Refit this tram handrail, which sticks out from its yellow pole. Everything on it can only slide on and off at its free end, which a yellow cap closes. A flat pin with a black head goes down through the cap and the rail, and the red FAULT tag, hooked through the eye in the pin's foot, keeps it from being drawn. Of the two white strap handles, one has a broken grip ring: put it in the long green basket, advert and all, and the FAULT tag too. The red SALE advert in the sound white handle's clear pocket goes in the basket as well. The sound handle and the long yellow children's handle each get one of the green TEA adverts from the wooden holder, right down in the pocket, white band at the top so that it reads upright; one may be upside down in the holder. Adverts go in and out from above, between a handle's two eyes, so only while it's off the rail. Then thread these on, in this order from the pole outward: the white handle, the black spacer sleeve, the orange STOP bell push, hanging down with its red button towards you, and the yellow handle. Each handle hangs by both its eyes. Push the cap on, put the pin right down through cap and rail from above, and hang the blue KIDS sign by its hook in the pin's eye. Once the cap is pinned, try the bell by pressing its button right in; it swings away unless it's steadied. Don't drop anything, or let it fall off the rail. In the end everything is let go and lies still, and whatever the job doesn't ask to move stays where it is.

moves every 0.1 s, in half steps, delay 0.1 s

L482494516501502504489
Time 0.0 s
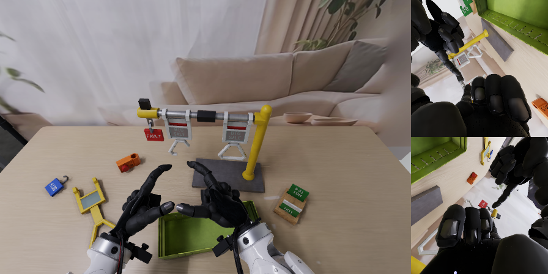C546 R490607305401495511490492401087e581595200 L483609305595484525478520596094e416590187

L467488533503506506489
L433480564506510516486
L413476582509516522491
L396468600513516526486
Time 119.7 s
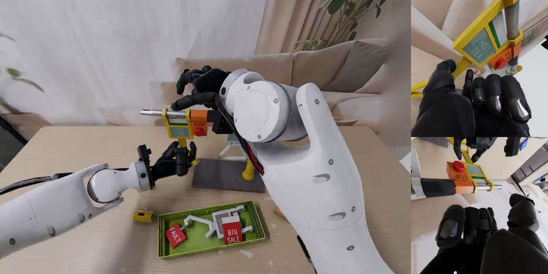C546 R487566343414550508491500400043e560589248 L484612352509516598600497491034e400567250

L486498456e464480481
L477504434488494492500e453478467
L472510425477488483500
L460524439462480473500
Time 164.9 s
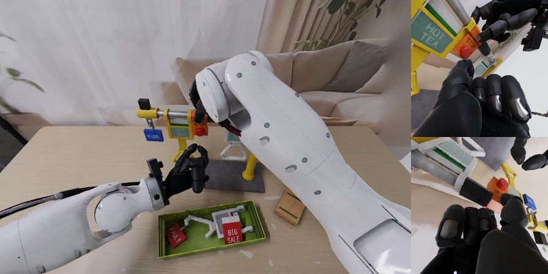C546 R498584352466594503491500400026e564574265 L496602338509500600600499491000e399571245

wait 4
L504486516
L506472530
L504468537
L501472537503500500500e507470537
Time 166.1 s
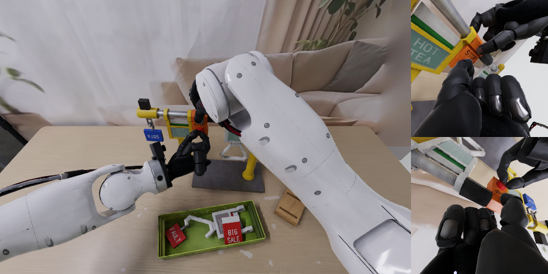C546 R498584352466594503491500400025e564574265 L497597347509500600600500491000e401566253

L502498511e505486517
L500496508e502484514
L498494507
L497494506
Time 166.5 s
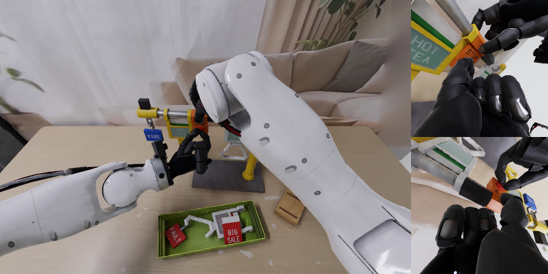C546 R498584352466594504491501400025e564574265 L497598348509500600600500491000e402564254

L497494506
L497494506
L497494506
L497494506
L497494506
L497492506
L497492506
L497494506
L497494506
L496494490
L495494477
R500500500500500500504 L495494459
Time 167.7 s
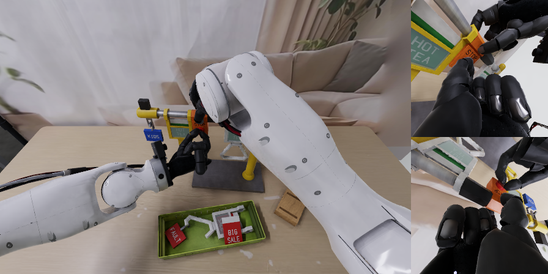C546 R498584352465594503491500400025e564574265 L497597346509500600600500491000e400563254

L494498446e472480487
R501498501500500500514 L480504434500500500517e463472480
R501498501500500500510 L468504429501502501517
R500498500500500500518 L456502437500500500533
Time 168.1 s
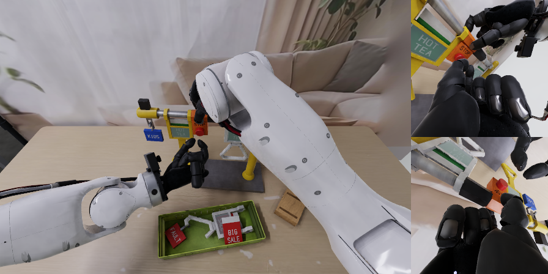C546 R498585352466594502491499400030e564574265 L493596335509498600600500491012e394560249

R500492503503500500515 L456502446497500500522
R508470500503500500508 L454502450500502500531
R516448499 L455502451500502500522e466466472
R537430475503500500510 L461504454499500499525e473468476
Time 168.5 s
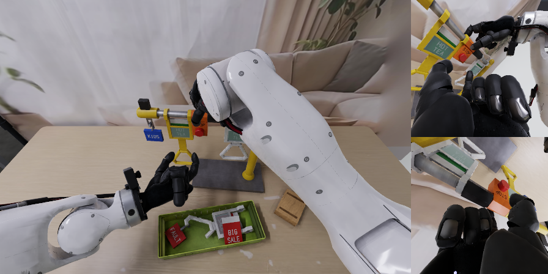C546 R500581351466594502491499400043e566573265 L484597325508499600600500492052e387556242

R553426451503500500510 L469498460499502499516
R560440432504500502516 L484498477499502499508
R556458422503500503512 L495498491
R543476434501498501511e563496480 L502498496
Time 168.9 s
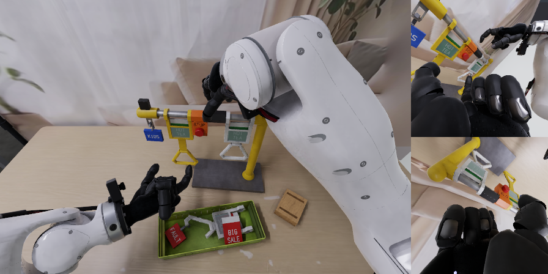C546 R511570339466594502491499400062e574572264 L479597321508500600600500492067e383552239

R530480453503498500506e557484488
R518486478 Le501490510
R505490493 Le501490510
R499496499
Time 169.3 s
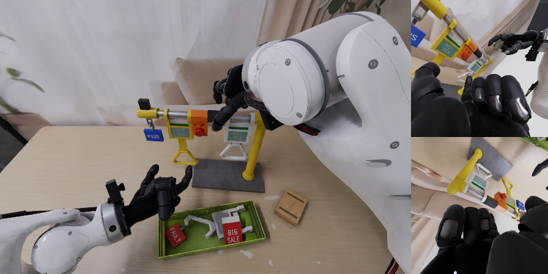C546 R515568333466594503491500400067e582571261 L479597320509500600600500491067e383551239

hold
hold
hold
hold
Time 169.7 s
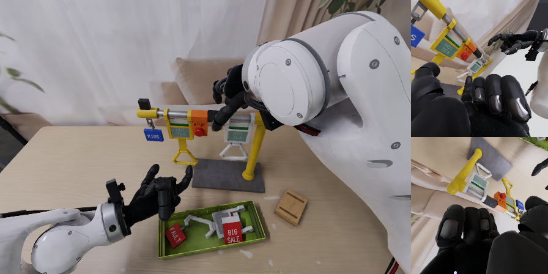C546 R515568333466594503492500400067e582571261 L480597320509499600600500491067e383551240

hold
hold
hold
hold
